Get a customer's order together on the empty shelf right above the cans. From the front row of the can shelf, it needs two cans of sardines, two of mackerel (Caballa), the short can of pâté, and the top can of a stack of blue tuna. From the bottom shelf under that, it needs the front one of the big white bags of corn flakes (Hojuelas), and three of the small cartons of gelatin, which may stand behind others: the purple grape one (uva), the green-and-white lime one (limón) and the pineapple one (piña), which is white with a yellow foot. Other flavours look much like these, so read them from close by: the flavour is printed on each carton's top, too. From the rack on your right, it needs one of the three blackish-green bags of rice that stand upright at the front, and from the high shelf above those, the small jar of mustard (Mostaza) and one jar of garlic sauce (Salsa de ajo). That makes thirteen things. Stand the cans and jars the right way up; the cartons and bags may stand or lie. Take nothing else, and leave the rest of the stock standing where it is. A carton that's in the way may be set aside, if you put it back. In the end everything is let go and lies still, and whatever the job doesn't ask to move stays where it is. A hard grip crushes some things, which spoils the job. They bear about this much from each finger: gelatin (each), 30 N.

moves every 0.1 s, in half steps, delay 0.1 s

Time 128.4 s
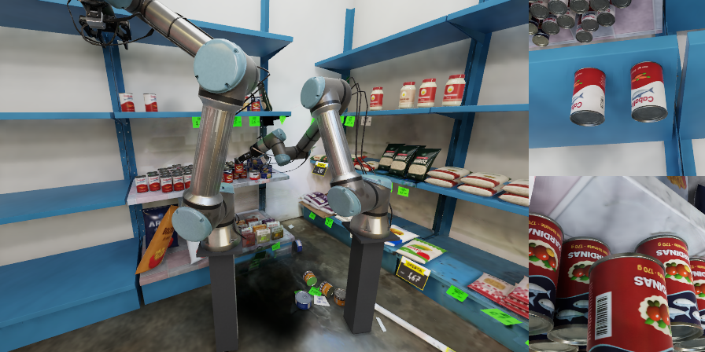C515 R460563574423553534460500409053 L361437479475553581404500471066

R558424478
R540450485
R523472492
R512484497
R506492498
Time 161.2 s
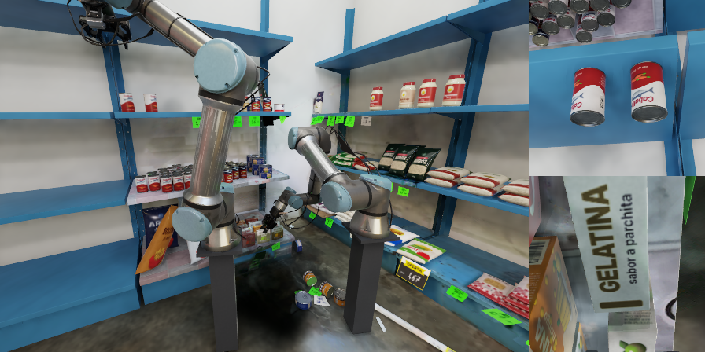C515 R494679569442579478536500407043 L361437479475553581404500471066

R499510498
R499510498
R499510498
R499510498
R499510498
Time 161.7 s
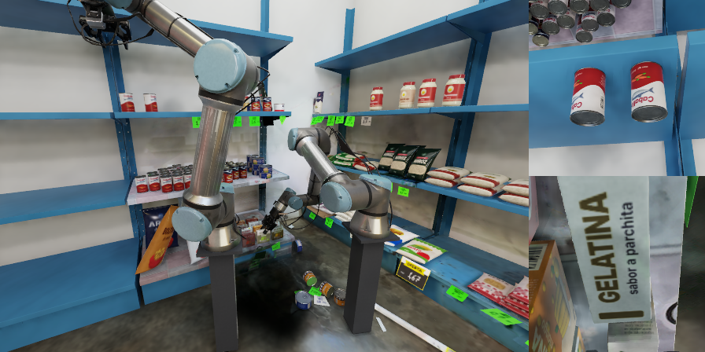C515 R494681569442579478536500407043 L361437479475553581404500471066

R499508498
R499508498
R498508497
R496508498
R496508498
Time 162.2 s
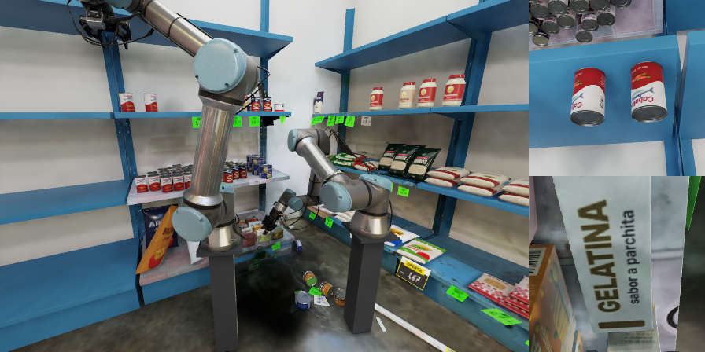C515 R494682569442579478536500407043 L361437479475553581404500471066

R496506498
R498504497500500500481
R498504497500500500481
R498502497500500500481
hold
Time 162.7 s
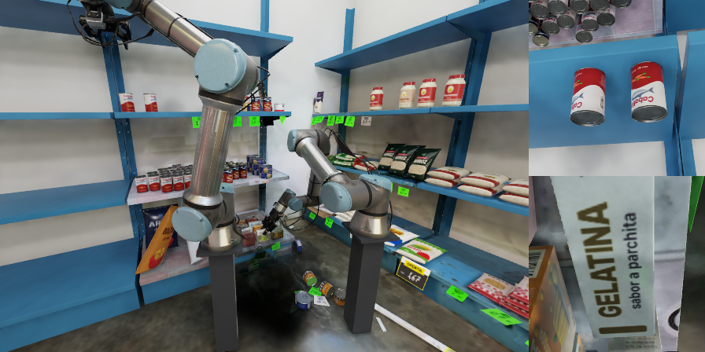C515 R493683569442579478536500407038 L361437479475553581404500471066

R499502498499500498491
hold
hold
hold
hold
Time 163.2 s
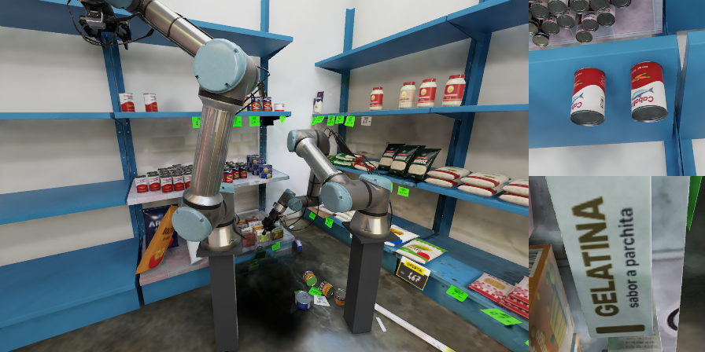C515 R493683569443579478536500407023 L361437479475553581404500471066

hold
hold
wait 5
R500498500501500502494
R500498500501500502494
R500498500501500502494
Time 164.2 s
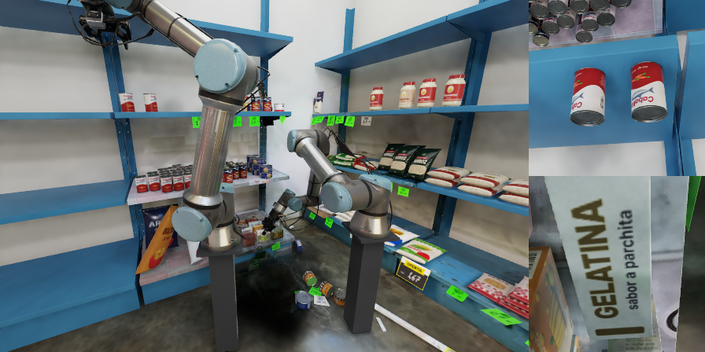C515 R493683569443579478536500407023 L361437479475553581404500471066

hold
hold
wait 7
R502488496
R503476493
R504454485
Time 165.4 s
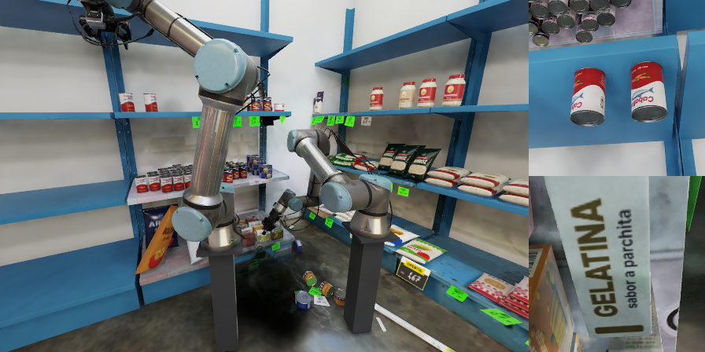C515 R493682568442579478536500407018 L361437479475553581404500471066

R508438480499502498500
R511414473
R512396468499504498500
R513390465499506498500
R513388465
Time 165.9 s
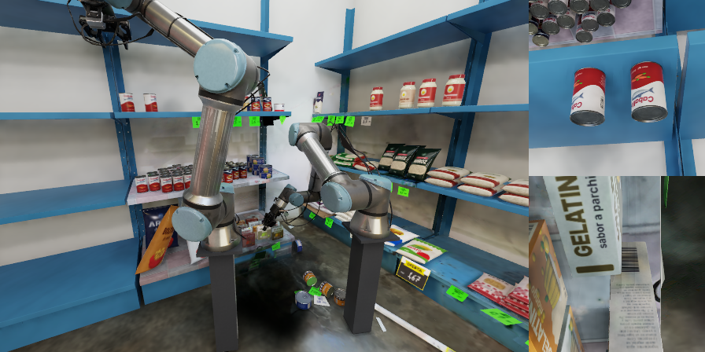C515 R494672566442579478535500406018 L361437479475553581404500471066

R511414473
R508442483
R505468489
R504484495
R502492496
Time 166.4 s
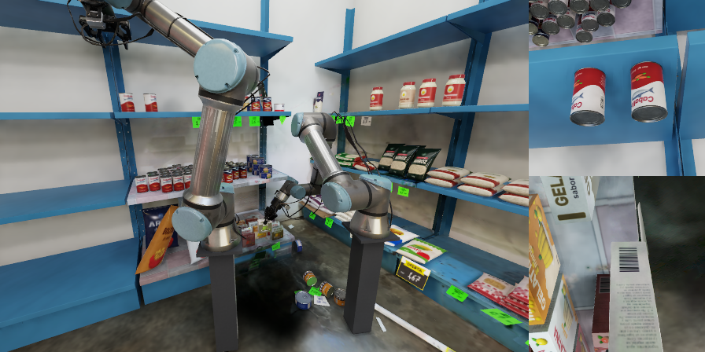C515 R496661562442579479533499406018 L361437479475553581404500471066

hold
hold
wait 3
R496474498
R495446496500504500500
R489400491
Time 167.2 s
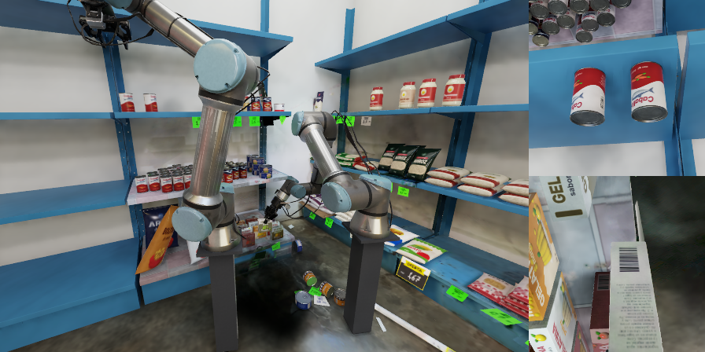C515 R496659562442579479533499406018 L361437479475553581404500471066

R483364485501506497500
R479338480501506497500
R474322476501506497500
R479360480
R477358477499504498500
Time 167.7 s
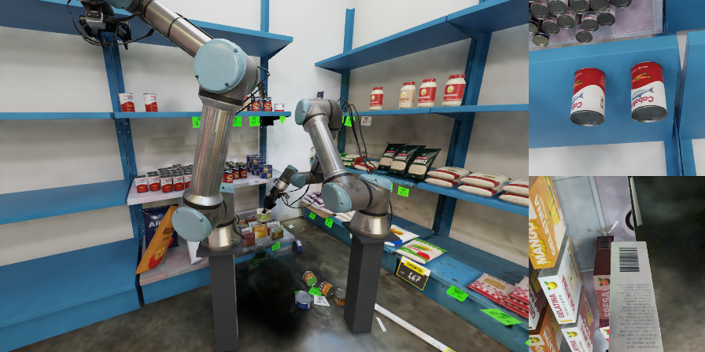C515 R494639560442580481530499405018 L361437479475553581404500471066

R476352475499504498500
R471338471
R466324467500504500500
R472362473
R468358471
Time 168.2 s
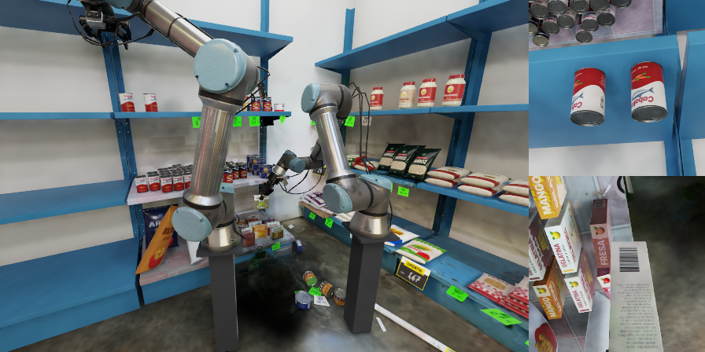C515 R490616556443580482528498404018 L361437479475553581404500471066

R465354470
R459340465
R454326461501500502500
R464364469
R462360468501500504500
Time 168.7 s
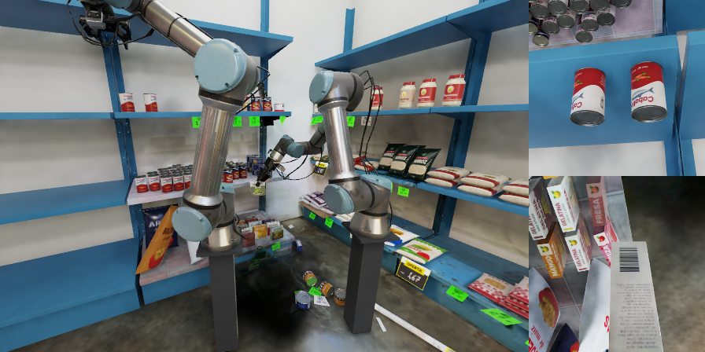C515 R484591551442580483527499404018 L361437479475553581404500471066

R459356467
R452340468
R447326468499502506500
R459362475
R457358476
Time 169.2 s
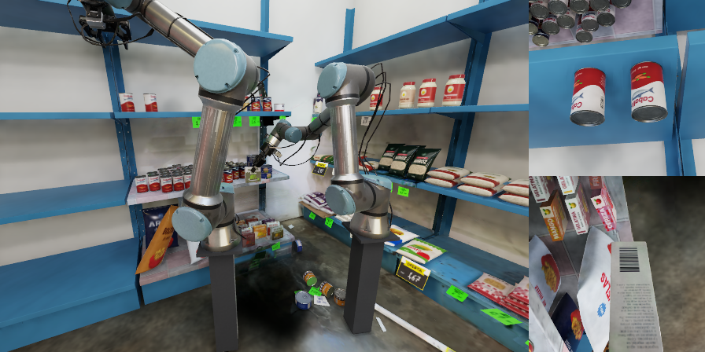C515 R478569547441579483526499404018 L361437479475553581404500471066

R454352475498504504500
R448338477498504504500
R444324478499506506500
R456362481498504504500
R453356484499506506500
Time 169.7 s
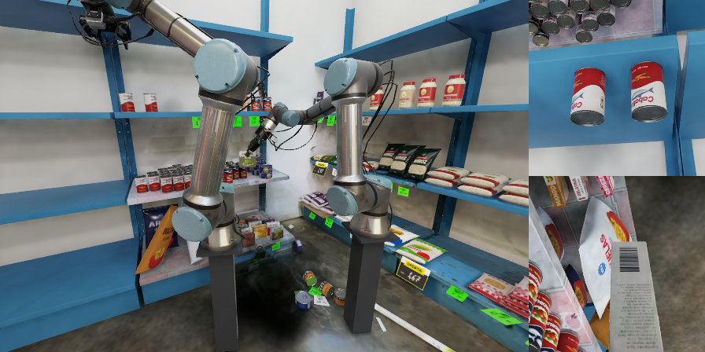C515 R472549544439577484524499403018 L361437479475553581404500471066

R451352485498506504500
R446338488499508506500
R442324489497510507500
R456362491498508504500
R453358495498510504500
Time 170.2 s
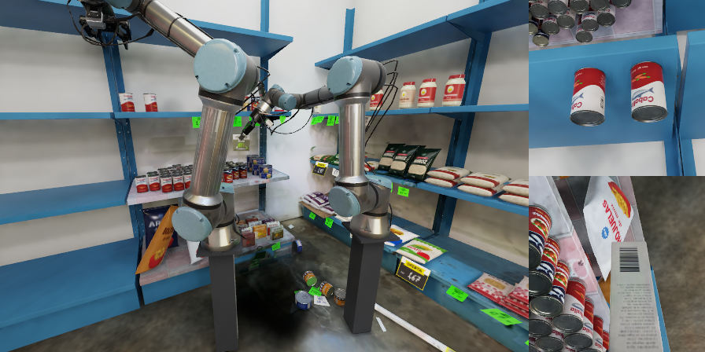C515 R464524542436576486520498402018 L361437479475553581404500471066

R452354496498512504500
R446340502498516504500
R442328507497518507500
R454366507498514504500
R453364512498516504500
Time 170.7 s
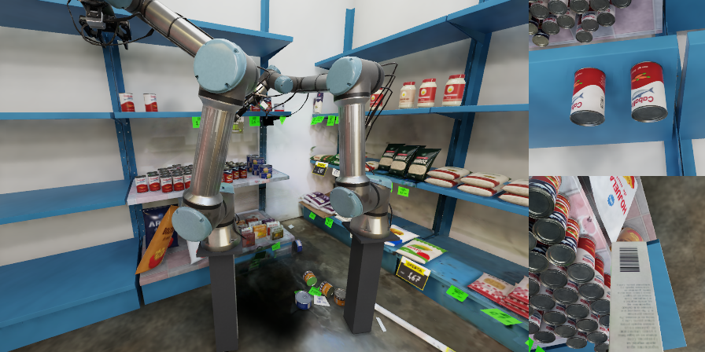C515 R457503542434574489513498401018 L361437479475553581404500471066

R451362516498520504500
R446360527499526503500
R441360535499530503500
R441380542500534500500
R444402545500534500500
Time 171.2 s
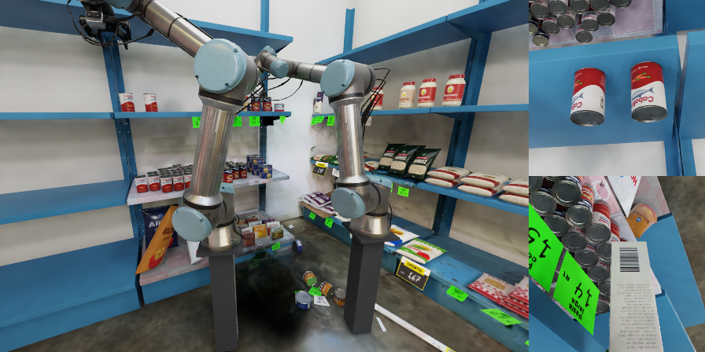C515 R449480546432573498500497400018 L361437479475553581404500471066

R451430542499532498500
R459450540501528497500
R465468538501526497500
R469478536501524497500
R470488535501524497500
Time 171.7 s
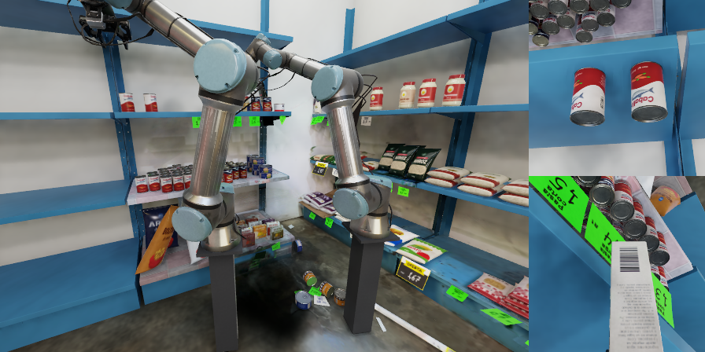C515 R443471553433574509484497401018 L361437479475553581404500471066

R473492535501522497500
R473498535501522497500
R474500537499522496500
R474504537499524496500
R474508537499524496500
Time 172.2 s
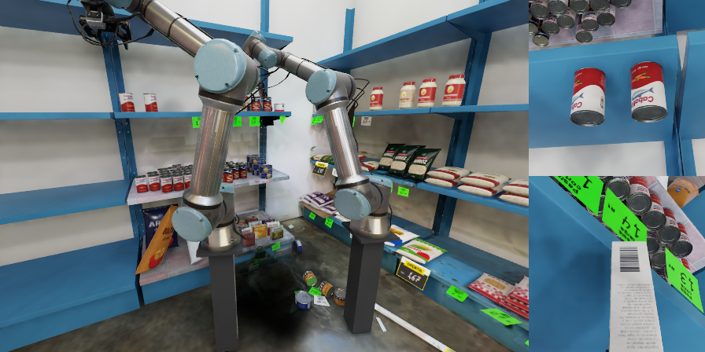C515 R440470557435575516474498404018 L361437479475553581404500471066

R474510537499524496500
R474512537499524496500
R476514536499522496500
R476514536499522496500
R475516534499522496500
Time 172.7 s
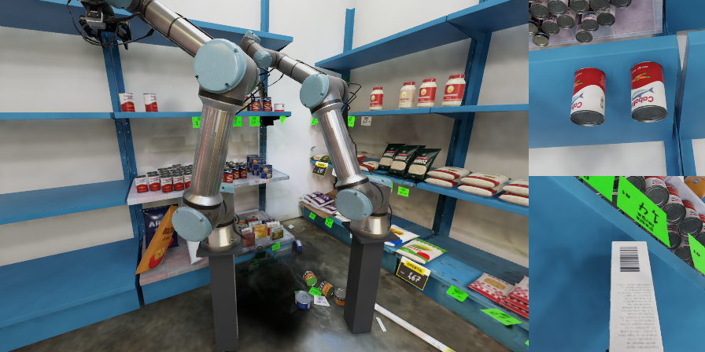C515 R436471564440576524461498408018 L361437479475553581404500471066

R475516534499522496500
R476520533499520496500
R476520533499520496500
R479524529499518496500
R479524526499516496500
